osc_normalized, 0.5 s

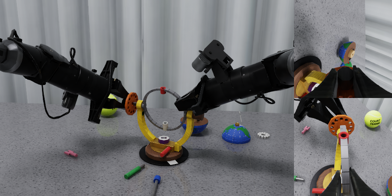R 417 -65 134, 39 78 -48, 92 -35 18, 8. L 468 70 113, 60 -59 -54, 54 -20 82, 18. Camera -311 -83 391, 94 12 -32, 13 -99 0

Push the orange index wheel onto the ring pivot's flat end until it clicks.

[-0.002, 0.000, 0.000, 0.000, 0.000, 0.000, 1.00, -0.011, -0.037, -0.002, 0.000, 0.000, 0.000, 1.00]
